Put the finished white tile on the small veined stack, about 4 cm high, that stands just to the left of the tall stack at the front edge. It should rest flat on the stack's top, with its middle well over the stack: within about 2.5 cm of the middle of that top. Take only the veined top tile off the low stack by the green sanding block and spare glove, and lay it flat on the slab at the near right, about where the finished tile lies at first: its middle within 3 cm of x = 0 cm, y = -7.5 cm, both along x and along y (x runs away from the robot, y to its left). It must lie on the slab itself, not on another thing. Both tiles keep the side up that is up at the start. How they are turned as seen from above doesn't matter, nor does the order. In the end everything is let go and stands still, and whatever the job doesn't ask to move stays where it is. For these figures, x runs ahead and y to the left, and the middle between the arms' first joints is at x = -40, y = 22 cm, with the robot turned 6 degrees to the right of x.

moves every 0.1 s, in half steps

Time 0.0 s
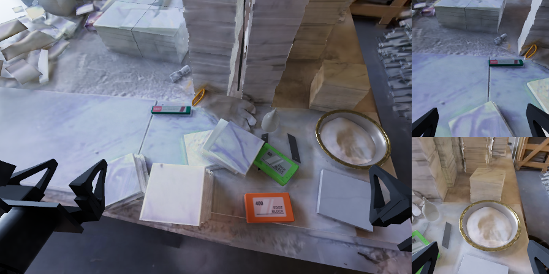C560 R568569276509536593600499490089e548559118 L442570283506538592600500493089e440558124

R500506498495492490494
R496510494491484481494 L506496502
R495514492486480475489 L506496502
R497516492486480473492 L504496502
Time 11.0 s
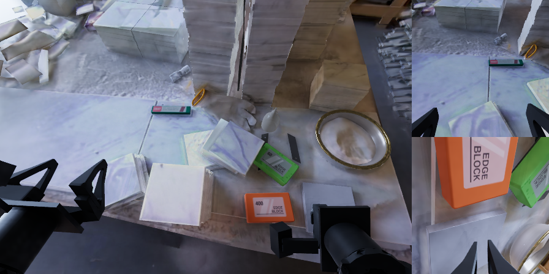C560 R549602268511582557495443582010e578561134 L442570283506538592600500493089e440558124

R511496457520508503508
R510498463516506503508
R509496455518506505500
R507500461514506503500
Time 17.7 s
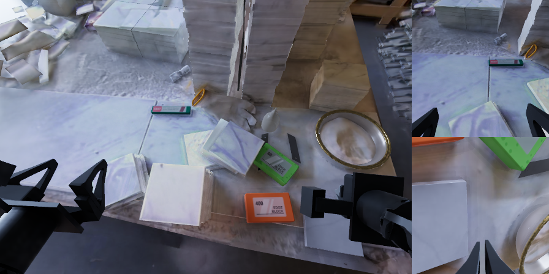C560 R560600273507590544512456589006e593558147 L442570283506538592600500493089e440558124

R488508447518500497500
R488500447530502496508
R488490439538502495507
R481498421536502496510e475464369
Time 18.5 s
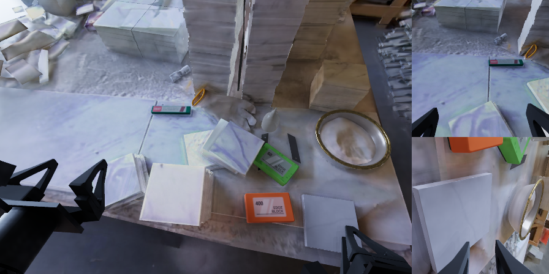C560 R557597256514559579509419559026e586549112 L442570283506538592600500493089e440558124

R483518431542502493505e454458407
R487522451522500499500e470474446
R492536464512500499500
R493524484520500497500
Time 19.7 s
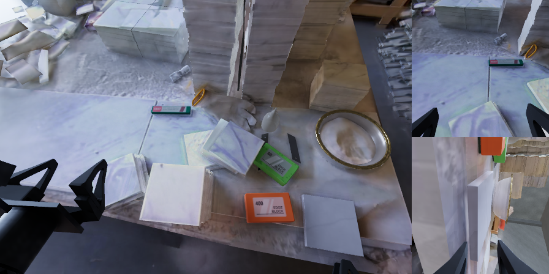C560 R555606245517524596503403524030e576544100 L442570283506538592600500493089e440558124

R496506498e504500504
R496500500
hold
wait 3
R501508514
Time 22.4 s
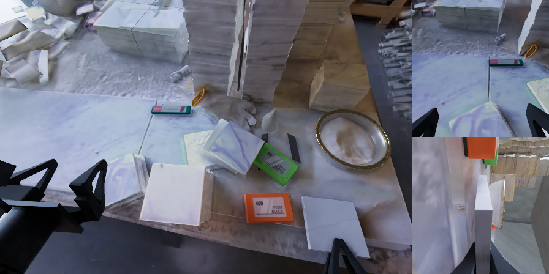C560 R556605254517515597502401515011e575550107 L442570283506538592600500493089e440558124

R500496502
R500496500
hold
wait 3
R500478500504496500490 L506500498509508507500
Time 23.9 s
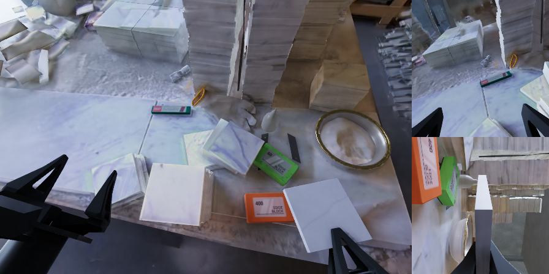C560 R546586259482505598500400505011e593545111 L449568281524514596591530473078e421554121

R458460537504464500490 L509506489520520525493
R452462535504462500490 L513502489522522523500
R450464533502462500490 L517504489522522523494
R452464533502464500490 L515506489522522525500
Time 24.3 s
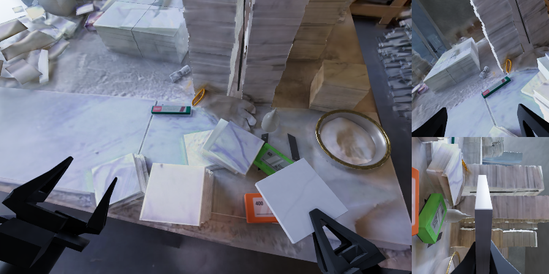C560 R535579265456504590499400503011e603545122 L452568279537503593580549466070e411552122

R452464535504464502490 L515504491522522523494
R452468537504464502490 L516500493522522523500
R451472539502464500490 L516500493524522522494
R449476542500464500490 L518498495524522522500
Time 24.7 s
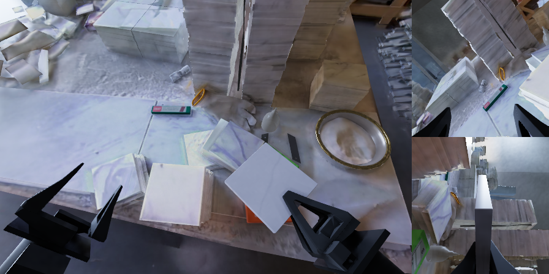C560 R524574270433502574499400502011e609547136 L456568277551496586565567464062e403551125

R445474542502464500490 L520498497524520522495
R443474542502464500490 L520498497524522522500
R445478544500466500490 L524498496524522522495
R447480542500466500490 L522498499524522524500
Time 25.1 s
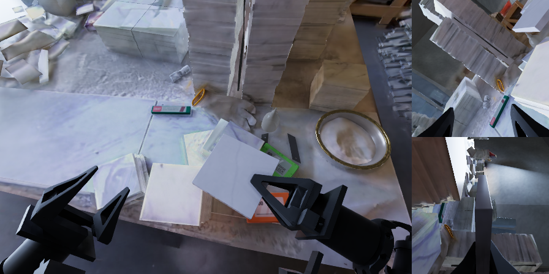C560 R512571275415503553497400501011e610550152 L460568275564492576548582468056e398550130

R466482534500480502490 L512496501513512513500
R468482532500484502490 L514496501515512513500
R462484527500478504490 L520498497519518517500
R469494518498482502490 L516502497513514513500
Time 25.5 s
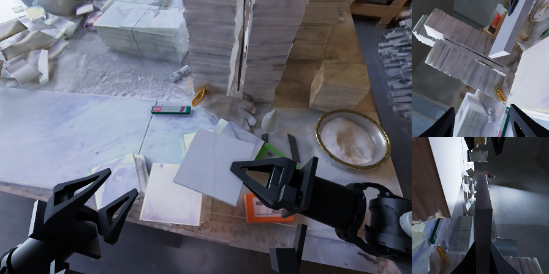C560 R506569279409503541497400501011e608552163 L464568274572492569536589472056e395551134

R489490519 L510496503515512515494
R501490512e511492513 L520498499521518519494
R500500504e515490511 L524498500524522522493e459492549
R502500506 L524496502522522523500e453488553
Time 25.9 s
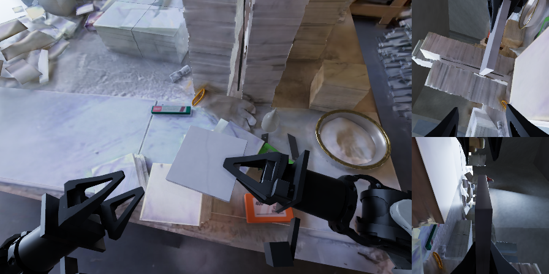C560 R503568280407502538499400501011e608552166 L468568274580492559523595481048e391550140

R505498508 L510496503515514515500
R500496504 L506496504513510511500
L512500499513512513500e468488534
L518502497513514513500e461484541
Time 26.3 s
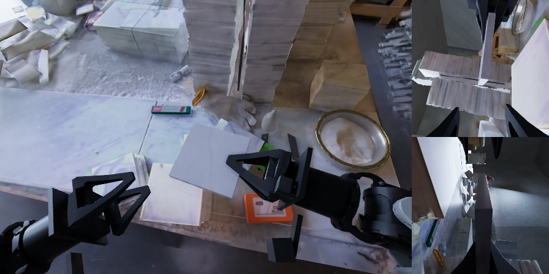C560 R504568281408502538499400501011e608551167 L473568272587496549511599489046e385549147

L506500502511510511500
L499494510511506511494
Re513492507 L508498503513510511494
Re513492507 L516498499513512511500e470484538
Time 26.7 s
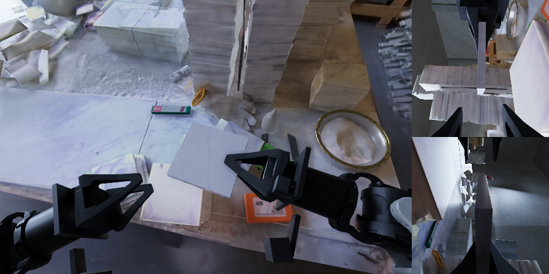C560 R503568281408501539499400501011e609551167 L475568273590499543503600497040e381547152

L508498501507508508500e472484530
R504500502 L494498506504502506500
L493496509
R498504498
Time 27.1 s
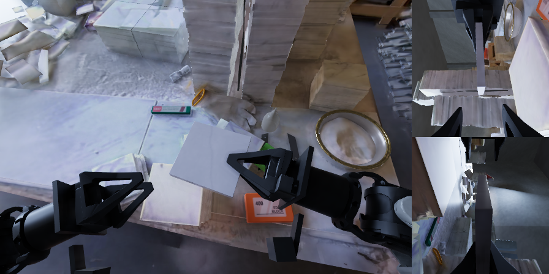C560 R504568281408502539498400501011e610550168 L474568273591501541499600500040e377545155

hold
hold
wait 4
L518498505
L535496510
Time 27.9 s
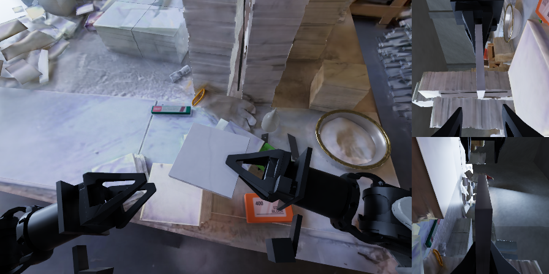C560 R504568281408502539499400501011e610550168 L475568273591501541499600500040e377545156

L531496508
L525494508
L525500508e503504516
L523498512500498500500e503504518
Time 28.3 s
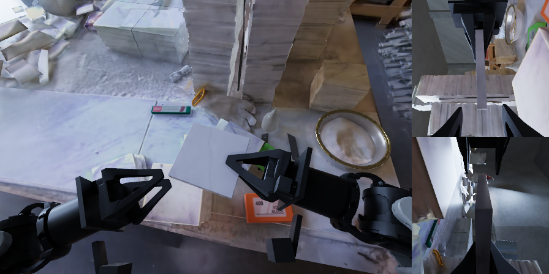C560 R504568281408502539499400501011e610550168 L482568275591501541499600500040e381548158

L517496511
L511498507
L511500507
L515498509
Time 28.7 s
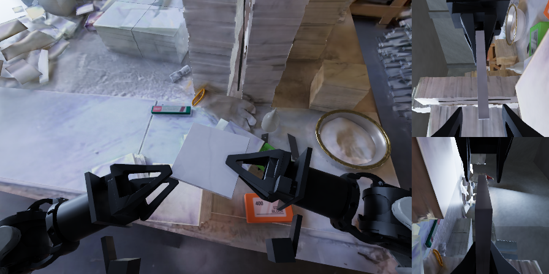C560 R504568281408502539499400501011e610550168 L484568276591501541499600500040e382549160

L515498509
L517500507
L510500505
L504500502500498500460
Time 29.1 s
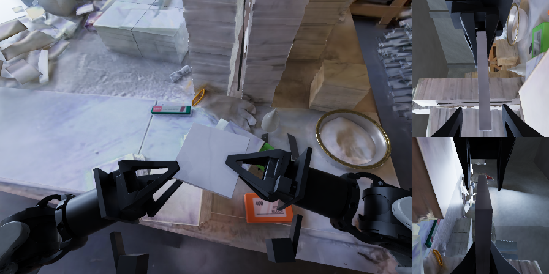C560 R504568281408502539499400501011e610550168 L487568277591500541499600500040e384551161

L500500500500498500460
L500502500500500500476
L502502500498500500490
L502502498498500500490
L500500498500500500490
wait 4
R500500500500500498529
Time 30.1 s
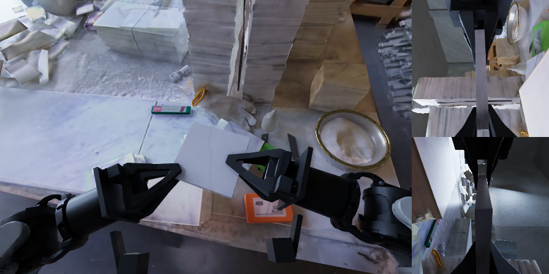C560 R504567281408501539499400501013e610550168 L487568278591501542499600500011e384551161

R500500500500500498529
R500498500502502500523
R502504500500502500505
R502506498
